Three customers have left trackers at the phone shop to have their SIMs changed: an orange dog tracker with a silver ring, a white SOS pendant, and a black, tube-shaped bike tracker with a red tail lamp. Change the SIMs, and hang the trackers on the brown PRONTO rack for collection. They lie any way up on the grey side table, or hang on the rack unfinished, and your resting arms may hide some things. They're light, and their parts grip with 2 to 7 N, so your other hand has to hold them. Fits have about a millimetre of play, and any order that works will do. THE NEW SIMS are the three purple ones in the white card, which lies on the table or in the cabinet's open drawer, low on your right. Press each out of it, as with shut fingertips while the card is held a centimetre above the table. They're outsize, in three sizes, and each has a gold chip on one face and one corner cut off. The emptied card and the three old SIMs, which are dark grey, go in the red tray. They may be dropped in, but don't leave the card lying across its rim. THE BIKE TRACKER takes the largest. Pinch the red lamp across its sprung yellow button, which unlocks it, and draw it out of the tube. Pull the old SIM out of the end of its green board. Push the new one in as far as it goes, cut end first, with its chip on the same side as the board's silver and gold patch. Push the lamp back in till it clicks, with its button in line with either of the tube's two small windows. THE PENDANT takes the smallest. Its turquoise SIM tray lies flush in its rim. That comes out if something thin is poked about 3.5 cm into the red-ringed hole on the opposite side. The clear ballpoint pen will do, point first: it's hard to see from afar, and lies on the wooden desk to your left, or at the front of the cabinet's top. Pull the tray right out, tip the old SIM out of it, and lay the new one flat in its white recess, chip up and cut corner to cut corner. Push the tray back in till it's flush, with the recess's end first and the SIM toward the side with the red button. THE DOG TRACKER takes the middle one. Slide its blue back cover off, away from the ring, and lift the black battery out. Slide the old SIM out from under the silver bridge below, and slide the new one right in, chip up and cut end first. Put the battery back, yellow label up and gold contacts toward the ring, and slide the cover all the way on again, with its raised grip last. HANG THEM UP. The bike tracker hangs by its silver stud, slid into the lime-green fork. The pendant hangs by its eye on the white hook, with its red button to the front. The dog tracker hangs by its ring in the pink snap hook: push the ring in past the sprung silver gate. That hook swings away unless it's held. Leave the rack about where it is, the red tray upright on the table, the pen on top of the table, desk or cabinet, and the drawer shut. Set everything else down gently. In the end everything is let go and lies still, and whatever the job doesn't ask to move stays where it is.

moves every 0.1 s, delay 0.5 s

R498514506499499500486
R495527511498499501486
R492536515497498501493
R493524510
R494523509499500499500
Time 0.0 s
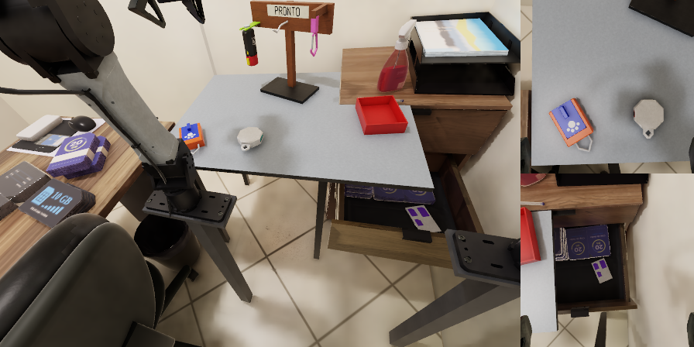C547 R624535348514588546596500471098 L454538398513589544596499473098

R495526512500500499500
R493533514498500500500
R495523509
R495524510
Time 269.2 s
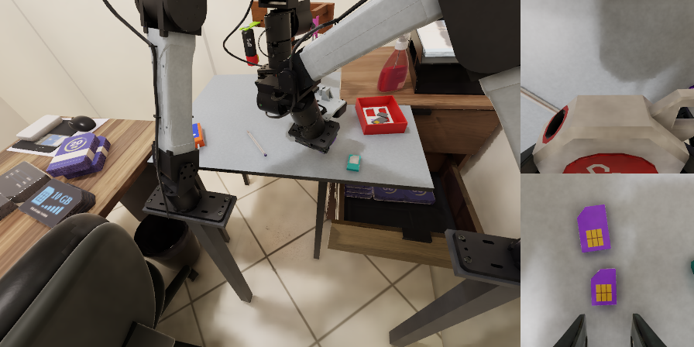C547 R528611364530591529574497433029 L506591388499598481594494466072

R498496501
R498498500
hold
hold
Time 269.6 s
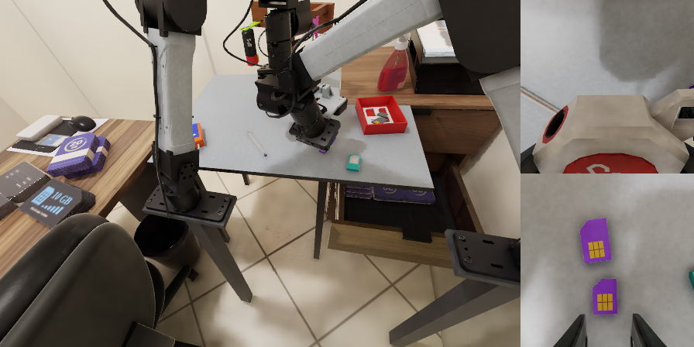C547 R529610365532589532574497433029 L506591388499598481594494466072

hold
R498499501
R498499501
hold
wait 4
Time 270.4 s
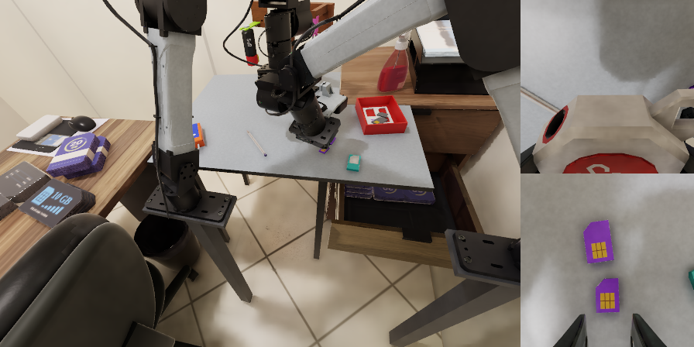C547 R528609366531589533575498433029 L506591388499598481594494466072

R502507501
R504512502
R506516502
R510519499498499498500
R513518496497499496500
R515519496496499495500
R514519497497499496500
R514521498497500496500
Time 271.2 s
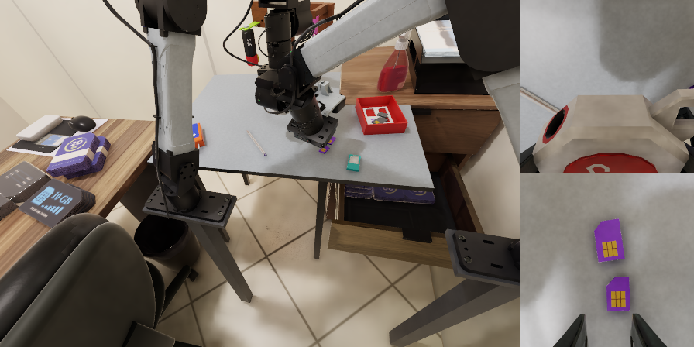C547 R526609367528589535575503433029 L506591388499598481594494466072

R516523497496500495500
R515522497496500495500
R515522496496500495500
R514521494496500494500
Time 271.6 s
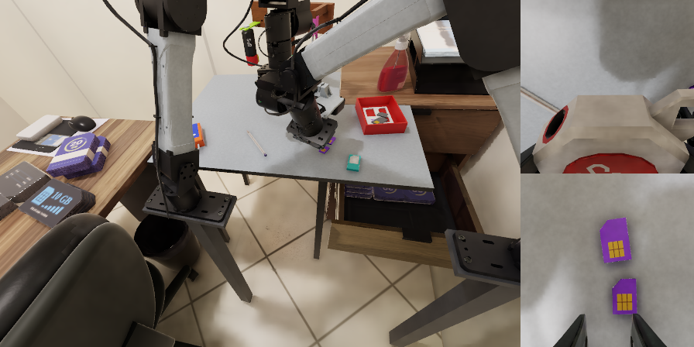C547 R526611368527589536575504434029 L506591388499598481594494466072

R514520494495500494500
R514520494495500494500
R514520494496500494500
R513519494496500495500
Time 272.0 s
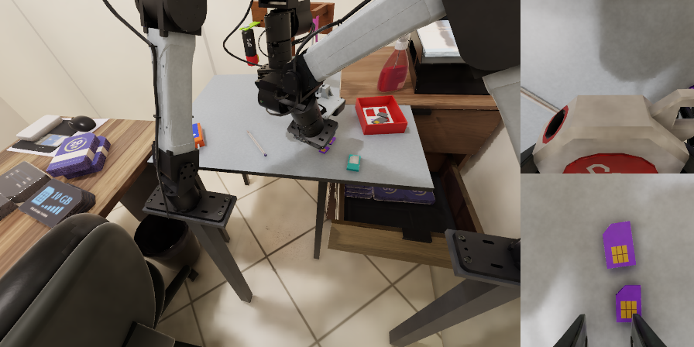C547 R527612369526589537575505434029 L506591388499598481594494466072

R509514496497500496500
R503506499
R501503500
R501503500
R501503500
